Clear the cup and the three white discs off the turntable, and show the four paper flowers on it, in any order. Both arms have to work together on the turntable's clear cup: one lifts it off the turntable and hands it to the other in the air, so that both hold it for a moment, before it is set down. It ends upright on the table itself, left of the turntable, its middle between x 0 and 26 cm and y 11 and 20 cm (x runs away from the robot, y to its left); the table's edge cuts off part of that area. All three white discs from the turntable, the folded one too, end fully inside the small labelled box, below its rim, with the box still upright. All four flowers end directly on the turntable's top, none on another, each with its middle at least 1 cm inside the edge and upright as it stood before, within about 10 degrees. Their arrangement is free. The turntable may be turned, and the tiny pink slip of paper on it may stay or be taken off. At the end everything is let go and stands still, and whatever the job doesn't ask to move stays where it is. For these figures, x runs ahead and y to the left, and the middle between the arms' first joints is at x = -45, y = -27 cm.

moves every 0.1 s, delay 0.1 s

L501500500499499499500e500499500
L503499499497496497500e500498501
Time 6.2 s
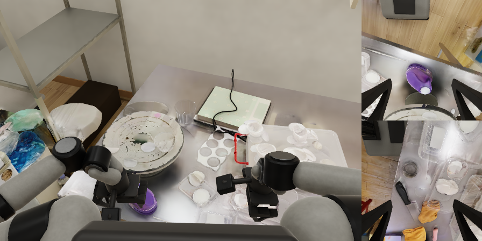C544 R545679347499600501501499600089e600593291 L457681348503600498400503502089e394622291

L507497499495492494500e499496501
L510495500492487490500e499494502
L512493503489483488500e499491503
L512491506487480487500e499489504
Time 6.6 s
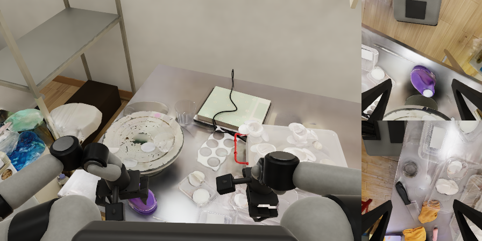C544 R545679347499600501501499600090e600593291 L461678348517598489402515486089e394620291

L511487511487476485500e499488503
L509485517486472484500e498486502
L505485523485469485500e499485503
L500484530484466485500e499483503
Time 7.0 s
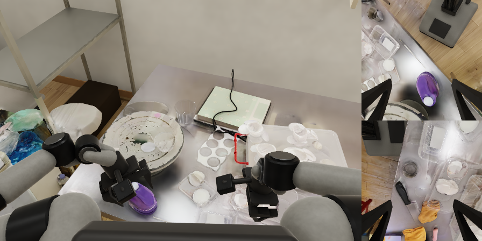C544 R545679347499600501501499600089e600593291 L466673354544588481421528446089e394615292

L493484536484463485500e499482502
L483486541484460487500e499482501
L473490543484459489500e499482500
L464494542484459491500e499481500
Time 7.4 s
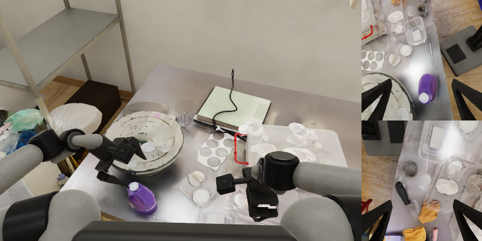C544 R545679347499600501501499600089e600593291 L462666371569572494469522408089e393608293

L455497539483458493500e500481499
L449499534483458494500e500481498
L444502527483459495500e500482497
L440506519483461497500e500483497
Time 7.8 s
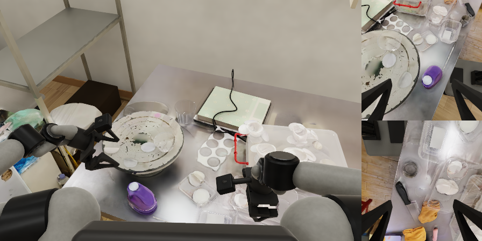C544 R545679347499600501501499600089e600593291 L443666386571567520529498404089e393601292

L440507511484464498500e501484497
L443506503484467498500e501484496
L447505496484470498500e501485496
L453504492486473498500e501487496
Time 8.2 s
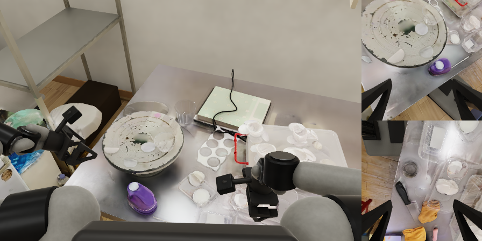C544 R545679347499600501501499600089e600593291 L420669389559572536569477432089e394596291

L460503489488477498500e501488496
L467504487488481499500e501490497
L474503487490485499500e501493497
L482499492494489499500e500494498
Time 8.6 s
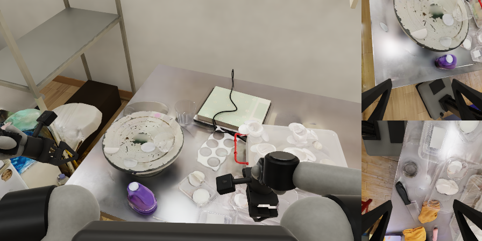C544 R545679347499600501501499600089e600593291 L407670386550577539584467458089e394592290

L489501493496494499500e500497498
L494501496498497500500e500498499
L498502497
L499501498
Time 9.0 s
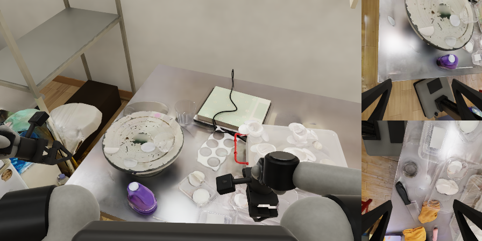C544 R545679347499600501501499600089e600593291 L404670385548578540586466463089e394591289

L499502498
L499502498
L499502498
L499502498
L499502497
L499501498
L500501498
L500501498
L500501498
L500501498
L500502498
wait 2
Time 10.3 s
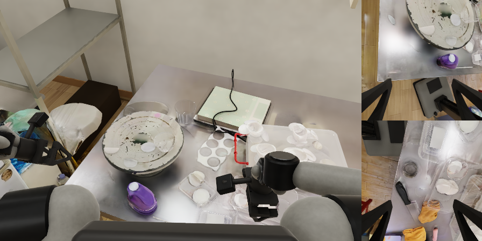C544 R545679347499600501501499600089e599594292 L404670384548578540586465464089e394591289

hold
R497501505501499501500e499502503
R489504519503497502500e496509511
R479508538505494505500e492518522
R463510553508490508500e486526531
R450511561509489511500e479532537
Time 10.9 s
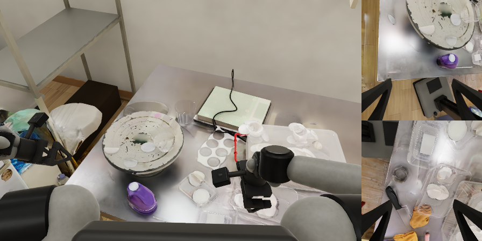C544 R538681360493600507494492600089e596599299 L404670384548578540586465464089e394591289

R437508565510488513500e472536540
R429503565510488515500e466537539
R424499558509489516500e461536536
R425496550508491516500e459533531
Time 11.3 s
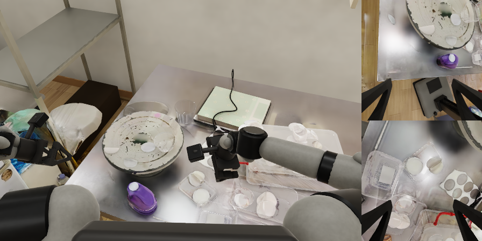C544 R514683388473594518482476595089e585612314 L404670384548578540586465464089e394591289

R429494540506492516500e459528526
R439493530504494514500e463522520
R453494521503496511500e470516514
R470496512502497507500e481510508
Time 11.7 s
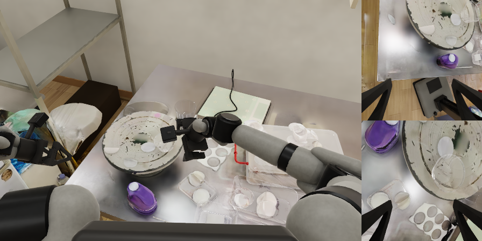C544 R491680402454586522479466592089e573621323 L404670384548578540586465464089e394591289

R488499505501499503500e492505503
R497500502
R502502502
R502501502
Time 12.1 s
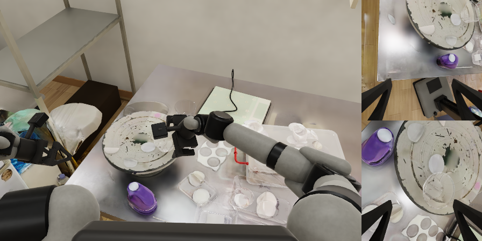C544 R486679403451584522479464591089e569623325 L404670384548578540586465464089e394591289

R502501502
R502501502
R502501502
R502501502
R502500502
R501500502
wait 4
R496512505500500500495
R491524510500500500495
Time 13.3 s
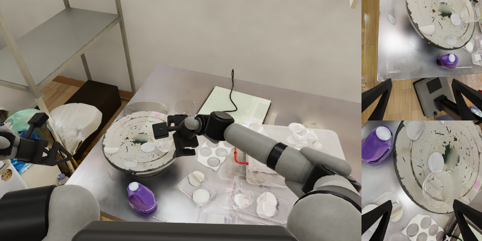C544 R488681405452585523479464591087e567624325 L404670384548578540586465464089e394591289

R486526506499500501490
R482519500499499501490
R485511501500499501490
R490508502500499501490
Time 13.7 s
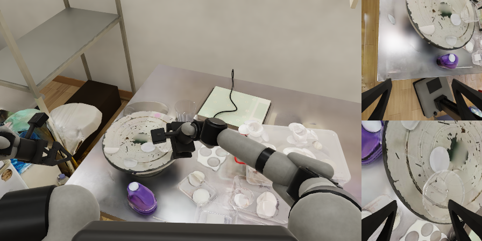C544 R484690407452585522480465591072e562628326 L404670384548578540586465464089e394591289

R493506501500499501490
R495505500500500500490
R496502500500500500490
R496500499500499500490
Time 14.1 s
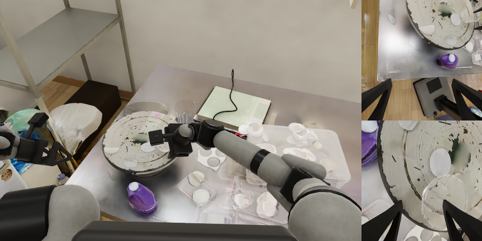C544 R482692408452585522480465591054e560629327 L404670384548578540586465464089e394591289

R498500499500499500490
R499500499500500500490
R498500499500500500490
R498499499500499501490
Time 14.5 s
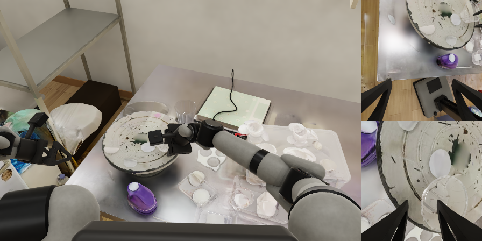C544 R482692408452585522480465591037e559629327 L404670384548578540586465464089e394591289

R498500499500499500490
R498500499500500500490
R499500499500500500490
R498500499500500500490
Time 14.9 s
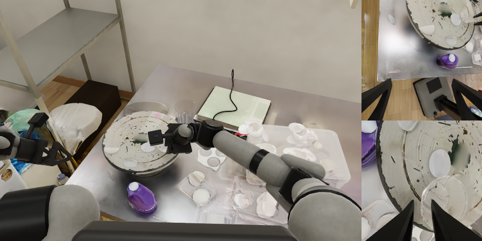C544 R482692408452585522479464591020e559629327 L404670384548578540586465464089e394591289

R498500498500499500490
R498500498500499500492
R498500498500500500494
R498500498500500500495
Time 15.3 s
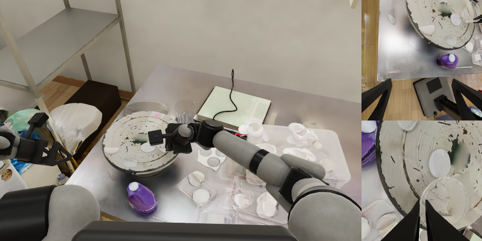C544 R482692408452585522480464591005e559629327 L404670384548578540586465464089e394591289

hold
R498499498
R498499498
R498494499500499501505
R498489499
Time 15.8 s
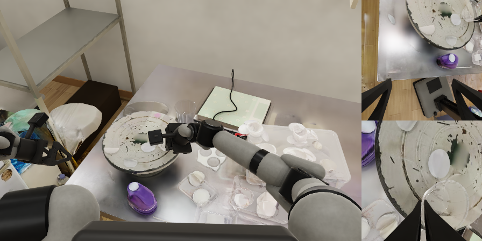C544 R482692408452585523480464591004e560628327 L404670384548578540586465464089e394591289

R497478498
R499471499
R500478500
R499491499
